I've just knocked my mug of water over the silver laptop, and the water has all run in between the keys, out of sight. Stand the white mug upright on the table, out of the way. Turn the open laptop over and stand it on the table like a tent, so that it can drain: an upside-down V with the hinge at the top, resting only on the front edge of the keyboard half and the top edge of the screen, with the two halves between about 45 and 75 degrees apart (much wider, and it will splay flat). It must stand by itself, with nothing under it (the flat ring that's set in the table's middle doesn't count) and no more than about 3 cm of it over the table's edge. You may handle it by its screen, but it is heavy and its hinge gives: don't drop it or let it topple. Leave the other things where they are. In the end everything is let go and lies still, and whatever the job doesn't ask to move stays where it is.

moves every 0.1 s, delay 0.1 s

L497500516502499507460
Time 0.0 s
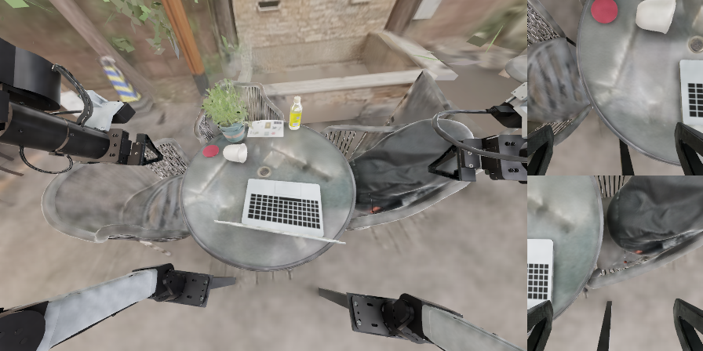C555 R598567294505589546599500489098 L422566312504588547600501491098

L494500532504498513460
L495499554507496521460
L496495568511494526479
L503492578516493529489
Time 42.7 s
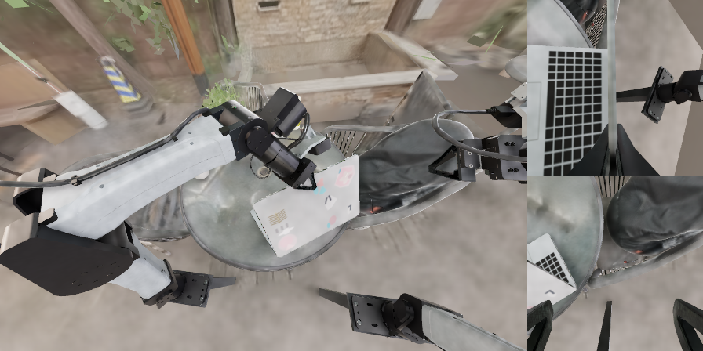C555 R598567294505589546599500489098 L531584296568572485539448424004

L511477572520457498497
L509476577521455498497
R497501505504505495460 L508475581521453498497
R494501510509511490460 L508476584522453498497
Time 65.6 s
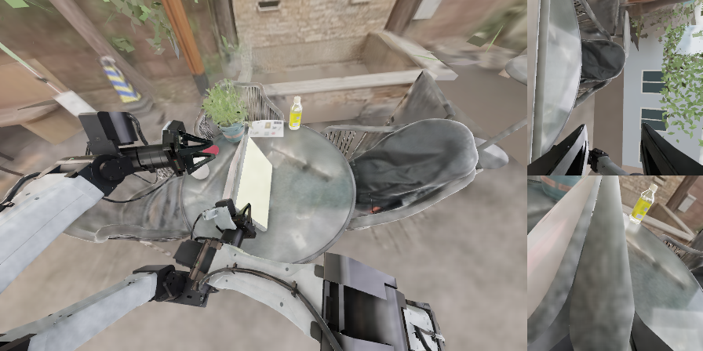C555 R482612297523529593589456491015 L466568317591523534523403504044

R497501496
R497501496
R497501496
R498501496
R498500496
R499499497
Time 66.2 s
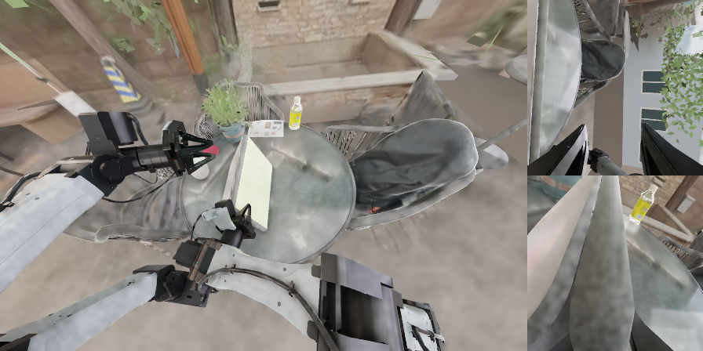C555 R482612297523529593589455491015 L466568317591523534523403504044

hold
hold
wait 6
R499500499500499501529
R499500499500499501529
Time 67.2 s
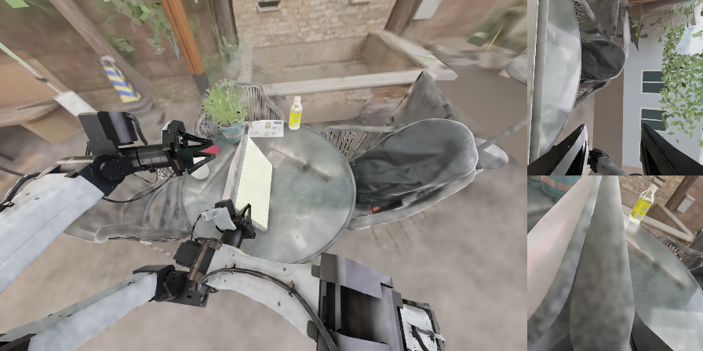C555 R482612297523529593590457491020 L466567318591523534523403504044

R500500499499499498522
R503499499499499494500
R504498500499499493500
R503498501499499493500
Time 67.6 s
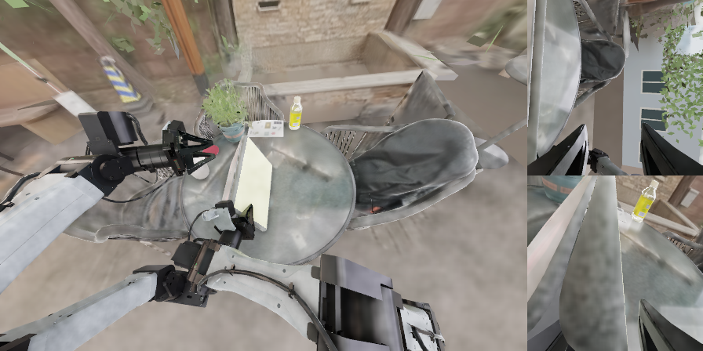C555 R481613297522530593592461490042 L466567318591523534523403504044

R502497495499497493500
R500495489499496494500
R498492480500495495500
R498490474500494496500
R499488469500493496500
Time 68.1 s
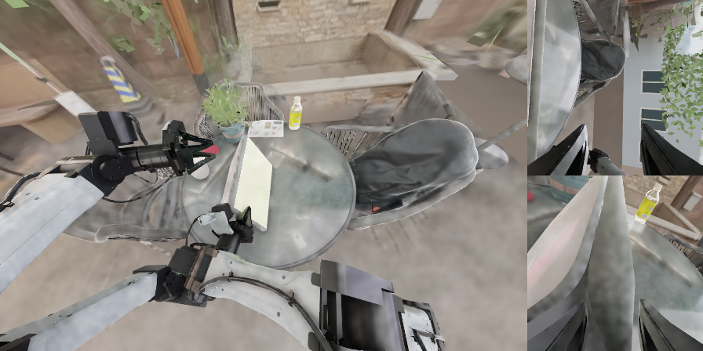C555 R478612292518530594591459495042 L466567318591523534523403503044

R501487467500493496500
R502488469500494496500
R503490470501494496500
R505492476501495496500
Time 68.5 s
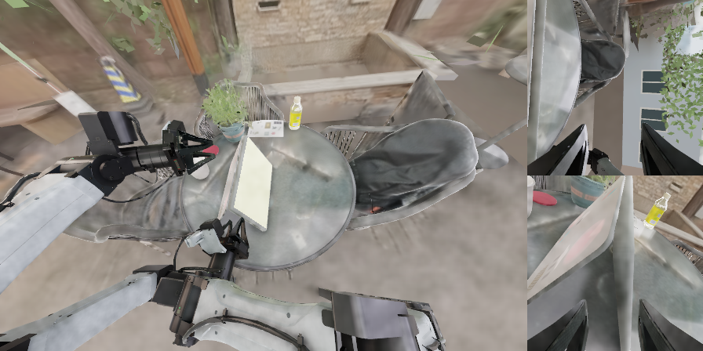C555 R475608281510530595591459503042 L466567318591523534523403503044

R506492481501496496500
R509493490501499496500
R510496497501500496500
R510497500501501496500
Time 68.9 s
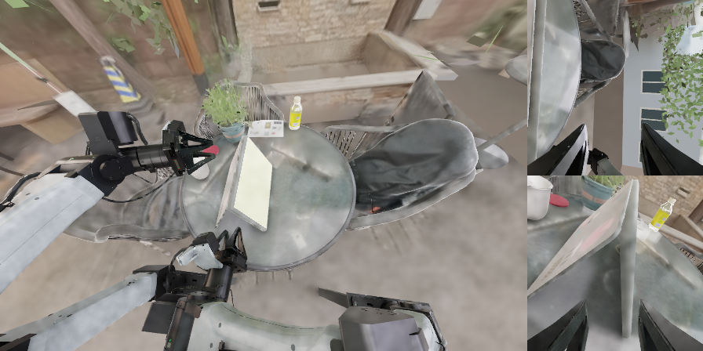C555 R474607276506530595591459507042 L466567318591523534523403503044

R509497501501501497500
R508497501501501497500
R508497501
R507497501
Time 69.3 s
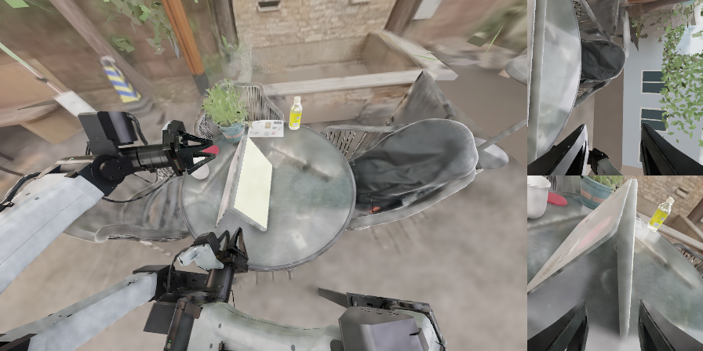C555 R475607276507530595590458507042 L466567318591523534523403503044

R505497501
R504498501
R503500501
R502501501
